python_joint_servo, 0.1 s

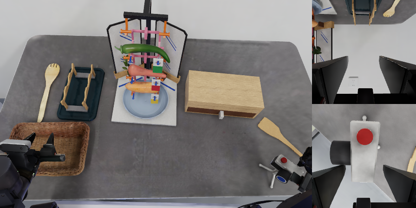R joints -52 82 64 -70 -2 79, 159 -485 123, 1 0 -100, 77 -64 1, 61. L joints 10 21 38 -40 8 3, 214 308 249, 91 2 -42, -2 100 0, 46. Camera -3 5 860, 48 -3 -88, 2 -100 4
right.servo_j([-0.901, 1.433, 1.112, -1.213, -0.038, 1.372])
right.gripper.move(0.061)
left.servo_j([0.167, 0.359, 0.668, -0.705, 0.142, 0.052])
left.gripper.move(0.046)

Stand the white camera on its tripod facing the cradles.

right.servo_j([-0.899, 1.431, 1.107, -1.203, -0.032, 1.381])
right.gripper.move(0.062)
